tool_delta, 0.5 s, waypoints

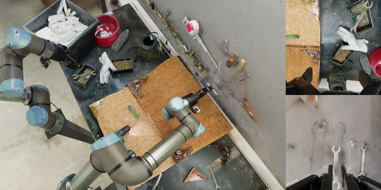R 400 948 397, 87 0 50, 2 100 -3, 17. L -346 788 496, 41 88 25, -55 3 83, 88. Camera 1210, 0 93 35, 100 0 0

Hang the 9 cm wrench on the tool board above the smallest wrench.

R505529541500500500483
